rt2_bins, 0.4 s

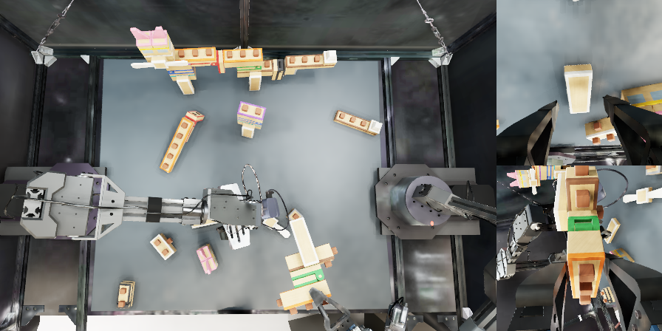R -185 -145 230, 74 56 -38, -31 -22 -92, 31. L -46 65 48, -7 34 -94, -98 -21 0, 48. Camera 0 0 850, 11 -2 -99, 0 -100 2

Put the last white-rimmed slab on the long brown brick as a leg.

0 128 128 128 128 128 128 255 127 132 120 127 130 126 24
